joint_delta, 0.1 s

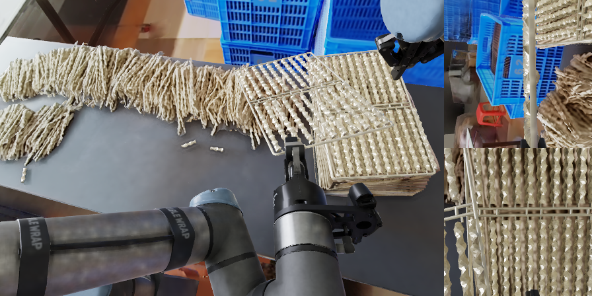R joints -62 -87 -93 -90 90 15, 478 -202 331, 0 -1 -100, 23 -97 1, 0. L joints -149 -90 -133 -2 150 41, 315 -33 300, 92 14 -36, -34 -16 -93, 8. Camera 72 -6 761, 42 19 -89, 21 -97 -11

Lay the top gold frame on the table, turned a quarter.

L464588525131575167492
